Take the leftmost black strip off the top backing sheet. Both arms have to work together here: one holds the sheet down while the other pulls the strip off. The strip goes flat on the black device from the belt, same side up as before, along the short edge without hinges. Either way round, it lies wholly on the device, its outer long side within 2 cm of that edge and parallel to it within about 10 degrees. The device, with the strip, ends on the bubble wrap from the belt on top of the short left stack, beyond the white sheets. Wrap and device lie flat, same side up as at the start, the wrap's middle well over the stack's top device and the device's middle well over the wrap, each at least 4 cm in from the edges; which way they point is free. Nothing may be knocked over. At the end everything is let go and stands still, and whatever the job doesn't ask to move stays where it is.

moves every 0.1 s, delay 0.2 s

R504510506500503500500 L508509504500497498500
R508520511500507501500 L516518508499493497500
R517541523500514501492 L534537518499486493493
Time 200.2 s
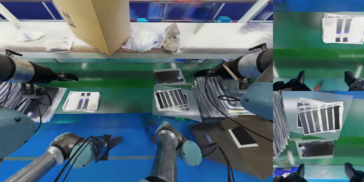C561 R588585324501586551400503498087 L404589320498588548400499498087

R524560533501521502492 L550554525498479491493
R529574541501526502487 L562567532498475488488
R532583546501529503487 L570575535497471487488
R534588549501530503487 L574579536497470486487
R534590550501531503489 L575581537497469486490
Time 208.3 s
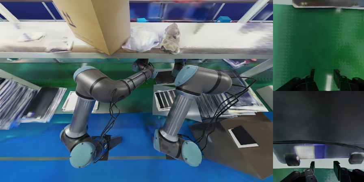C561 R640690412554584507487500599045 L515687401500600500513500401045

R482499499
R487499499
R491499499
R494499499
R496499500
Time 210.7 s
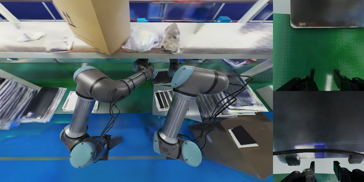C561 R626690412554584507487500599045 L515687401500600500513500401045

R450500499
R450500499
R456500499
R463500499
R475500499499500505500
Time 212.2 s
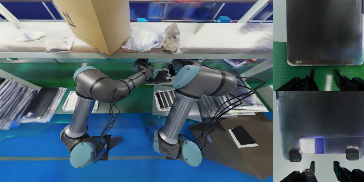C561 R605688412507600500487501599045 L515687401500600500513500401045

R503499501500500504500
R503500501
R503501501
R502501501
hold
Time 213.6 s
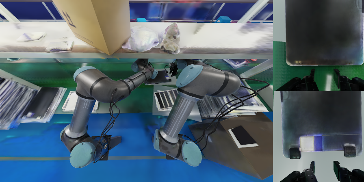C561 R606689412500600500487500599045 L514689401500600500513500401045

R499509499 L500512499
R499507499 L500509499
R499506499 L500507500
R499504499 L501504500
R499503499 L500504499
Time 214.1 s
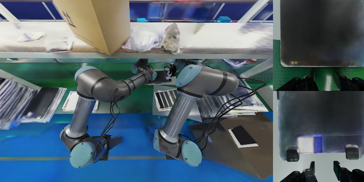C561 R605692412500600500487500599045 L514693400500600500514500401045

R499503499 L500504499
R499503499 L500504499
R499503499 L500504499
R499503499 L500504499
R499502499 L500504499
R499502499 L500504499
R499502499 L500504499
R499502499 L500504498
R499502499 L500504498
R499502499 L500504498
R499503499 L500504498
R499500499 L500502498
R499498499 L499499498
R497498499 L501500499
R495498498 L502500499
R494499498 L503500499
R492499498 L505500500
R491499498 L506500500
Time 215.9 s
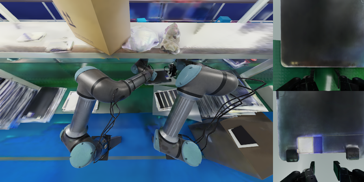C561 R605692412500600500487500599045 L514693400500600500514500401045

R491499498 L506499501
R492499498 L506499501
R494499498 L506499501
R495499499 L505499501
R496499499 L505499500
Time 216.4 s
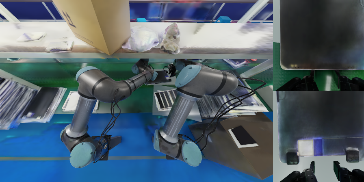C561 R604692412500600500487500599045 L516693400499600500514500401045

R496500499 L505499500
R496500499 L505499500
R496500499 L505499500
R496500499 L505499500
R495500499 L505499500
R495500499 L505499500
R495500499 L504499500
R495500499 L504499500
R495500499 L504499500
R495500499 L504499500
R495500499 L504499500
R494500498 L506499500
R493500498 L507499500
R493496498 L507495500
R493491498 L507491500
R493483499 L507482500
R493476499 L507474500
R493478499 L507475501
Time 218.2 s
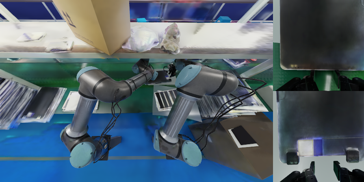C561 R604691412501600500487500599045 L516692400498600499514500401045

R493483500 L507478501
R493490499 L507484501
R493494499 L507489501
R493497499 L507491501
R493498499 L507492501
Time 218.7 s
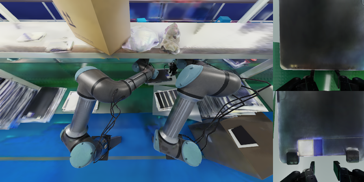C561 R604686412501600500487500599045 L516688400498600499514500401045

R493498499 L507493501
R493499499 L507493501
R493499499 L507493501
R493499499 L507493501
R493499499 L507493501
R493499499 L507493501
R493499499 L507493501
R493499499 L507493501
R493499499 L507494501
R490499496 L504493497
R487499492 L501493493
R481498485 L495493486
R477498479 L490493480
R472497472 L485492473
R468497467 L481491468
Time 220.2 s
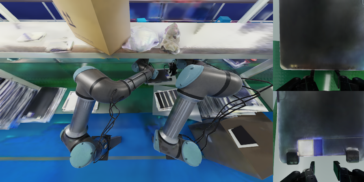C561 R602685410501600500487500599045 L514687398498600499514500401045

R462497460499499501500 L475492460
R457498454 L470493454
R454498449 L466494449
R452499446500498501500 L464494446501499498500
R451499444 L462494444
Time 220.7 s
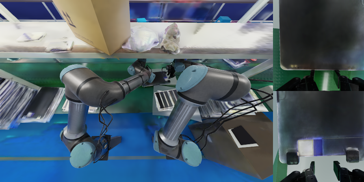C561 R593684399501600500487500599045 L505686387498600499514500401045

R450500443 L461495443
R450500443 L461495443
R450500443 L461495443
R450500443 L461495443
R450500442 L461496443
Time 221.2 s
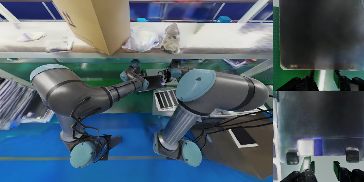C561 R579684383501600500486500599045 L492686370499600499515500401045

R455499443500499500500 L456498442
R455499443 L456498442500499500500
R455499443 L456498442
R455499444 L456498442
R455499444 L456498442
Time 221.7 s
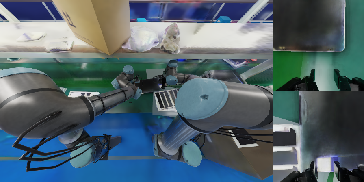C561 R565684366500600500485500599045 L479685353500600500515500401045

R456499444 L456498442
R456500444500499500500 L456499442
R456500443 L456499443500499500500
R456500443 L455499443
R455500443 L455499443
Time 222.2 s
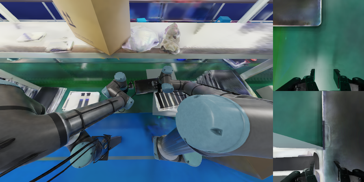C561 R551684350500600500484500599045 L466685336499600500516500401045

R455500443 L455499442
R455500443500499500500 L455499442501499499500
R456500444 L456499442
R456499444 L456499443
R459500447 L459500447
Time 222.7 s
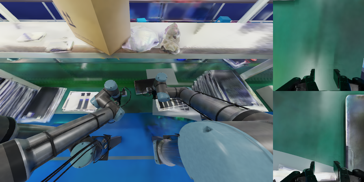C561 R537684333500600500483500599045 L452685318499600500517500401045

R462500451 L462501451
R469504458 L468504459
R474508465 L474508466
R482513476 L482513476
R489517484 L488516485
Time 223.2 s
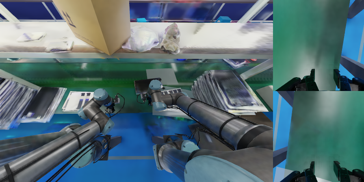C561 R526685319500600500483500599045 L440685304500600500517500401045

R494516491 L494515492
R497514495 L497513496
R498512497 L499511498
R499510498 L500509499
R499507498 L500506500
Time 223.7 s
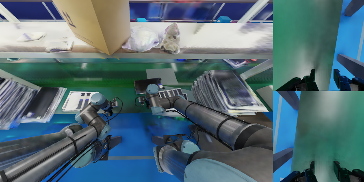C561 R523689316500600500483500599045 L437689300500600500517500401045

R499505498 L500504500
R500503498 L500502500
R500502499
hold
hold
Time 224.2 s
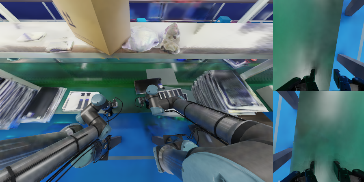C561 R523691316500600500483500599045 L437691300500600500517500401045

hold
R500487501 L501487502
R500473503 L501473504
R513468519501499500500 L512468519
R525466535502500500500 L522466534502500500500
R542475552504500500500 L537475552503500500500
R555484565504501500500 L548484567504500501500
R564492574505501500500 L556492577505501501500
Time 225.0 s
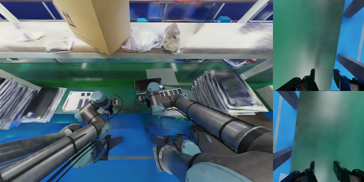C561 R527684320500600500483500598045 L441684305500600501517501401045

R569497578505501500500 L562497583505501501500
R572500581506501500500 L565500585506501500500
R573501582506501500500 L566502586506501500500
R573501583506501500500 L567503586506501500500
R573502583506501500500 L567503587506501500500
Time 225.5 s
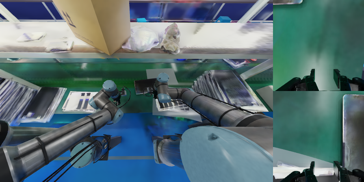C561 R546682343500600506484494598045 L458682328500600506516506402045

R569503581503501500500 L563504583503501500500
R565504578501501500500 L559505580500501500500
R558506573496501500500 L553507574496501500500
R552507568492501500500 L548509569492501500500
R542507557491500500500 L539509557491500500500
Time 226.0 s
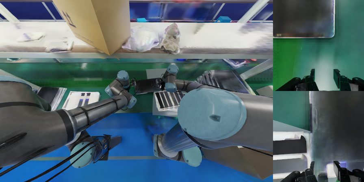C561 R565683364500600509485491598045 L476683351500600509516509402045

R533507547491500500500 L531508547491500500500
R522505532493500500500 L521505532493500500500
R514503520496500500500 L513503520496500500500
R508501511 L507502510
R504500505 L503501505
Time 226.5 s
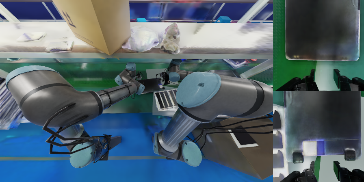C561 R578685381500600501485499599045 L487685367500600501515501401045

R502499502 L502500502
R501499501
hold
hold
hold
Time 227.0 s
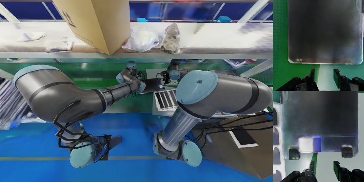C561 R579685382500600500485500599045 L488685369500600500515500401045

hold
R502507497 L501508497
R504515495 L501517494
R504518495 L502520495
R503519496 L501521495
R501516497 L501517497
R500512498 L500513498
R498508498 L502509499
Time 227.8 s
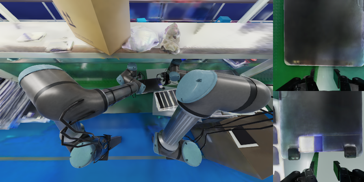C561 R580689381500600500485500599045 L489690368500600500515500401045

R497505498 L503506500
R495503498 L505503500
R493502498 L506502501
R492502498 L507500501
R492501498 L507499501
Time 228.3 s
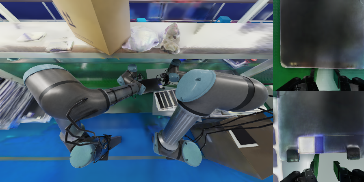C561 R579691381500600500485500599045 L490692367500600500515500401045

R494501499 L505499501
R495501499 L504499501
R496501499 L504499501
R496501499 L504499501
R496501499 L504499501
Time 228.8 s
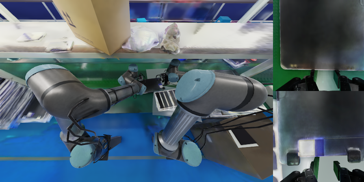C561 R578691381501600500485500599045 L490692368499600500515500401045

R496501499 L503499501
R496501499 L503499501
R496501498 L503499501
R496501498 L503499501
R496501498 L503499501
R496501499 L503499501
R496501499 L503499501
R496501499 L503499501
R495500498 L504499501
R494500498 L505498501
R494498498 L505495501
R494495498 L505492501
R494493498 L505489501
R494491499 L505486501
R494493499 L505487502
R494495499 L506489502
R494497499 L506492502
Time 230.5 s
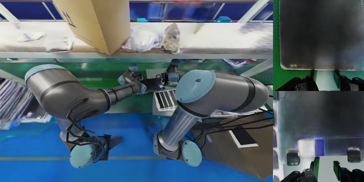C561 R578690381501600500485500599045 L490690367499600499515500401045

R494498499 L506494502
R494499499 L506495501
R494499499 L506495501
R494500499 L505495501
R494500499 L505496501
R494500499 L505496501
R494500499 L505496501
R494500499 L505496501
R494500499 L505496501
R494500499 L505496501
R494500499 L505496501
R494500499 L505496501
R489500498 L500497500
R484500497 L495497499
R476500495 L487497497
R469500493 L480497496
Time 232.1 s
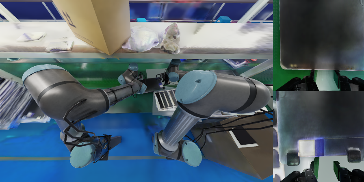C561 R578689381501600500485500599045 L490689367499600499515500401045

R461500491 L472496494
R456500490 L467496493
R450500489 L460496492
R445500488 L456497490
R441500488 L452497489
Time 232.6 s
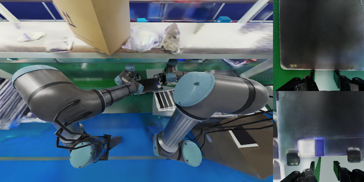C561 R569689379501600500485500599045 L481689365499600499515500401045

R439500487 L450497489
R439500486 L449497488
R438499485500499501500 L449497486
R440499481 L451497482501499499500
R442499477 L453497477
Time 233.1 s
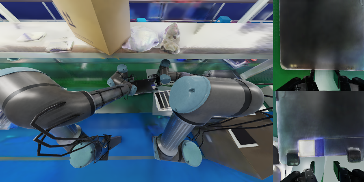C561 R555689376501600500485500599045 L467689362499600499515500401045

R446499470 L457497471
R450499464 L460497465
R456500458500498501500 L466497460
R461500454 L470498455
R466500450 L476498452
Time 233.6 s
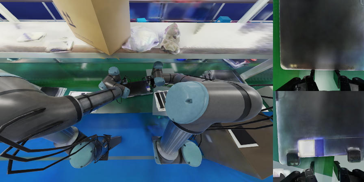C561 R538689368501600500485500599045 L451689354499600499516500401045

R471499448 L480498449
R476499445 L485498447
R480499444 L488498446
R483499443 L492498445500499499500
R485499443 L493498444
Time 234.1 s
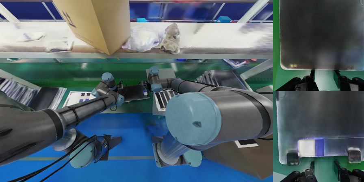C561 R530689353501600500484500599045 L443689338499600500517500401045

R487500443 L495498444
R488500442 L495498444
R488500442 L496499444
R488500442 L496499444
R489500444 L496499446
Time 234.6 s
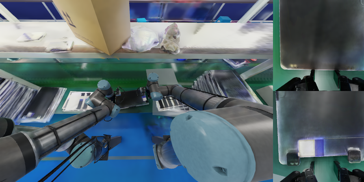C561 R527689337501600500483500599045 L440689321498600499517499402045

R489500446 L496499448
R490501452 L497500454
R491501457 L497501459
R492503467 L499503469
R493505476 L500505478
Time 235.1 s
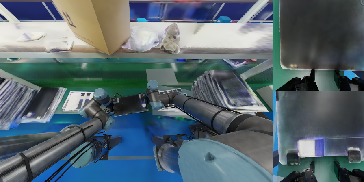C561 R525689321501600500483500599045 L437689306498600499517499402045

R495506485 L501506487
R496507491 L502507493
R496506495 L503505497
R496504497 L503503499
R496503498 L503501500
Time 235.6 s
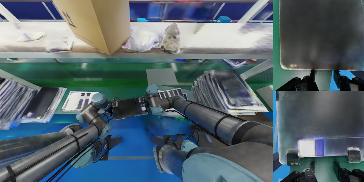C561 R524690316501600500483500599045 L437691300499600499517499402045

R497502498 L503500501
R497501498 L503499501
R497501498 L503499501
R497500498 L503499501
R497500498 L503499501
R497500499 L503499501
R497500499 L503499501
R497500499 L503499501
R497500499 L503499501
R497500499 L503499501
R501499499 L500498500
R505498500 L496497500
R506483500 L495484500
R507468500 L494471500
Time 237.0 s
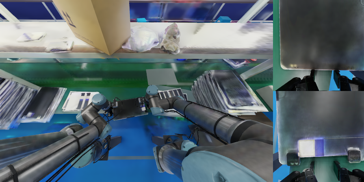C561 R524691316501600500483500599045 L437691300499600499517499402045

R520448501502490498500 L506466514502509502500
R531431503505482496500 L520465530504518504500
R546419503509471493500 L537473550506530507500
R557412503511464490500 L550481565508539509500
R565408503513459489500 L559488575508546510494
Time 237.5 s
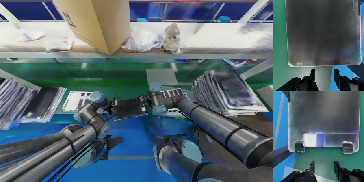C561 R529678316502600502474498597045 L439683304498600501509502400045

R569406503514457488500 L565493581509549511494
R571404502514456487500 L568495584509551512492
R572404502514455487500 L570496585509552512490
R572404502514455486500 L570497586510552512494
R571404502515454486500 L570497586510552512500
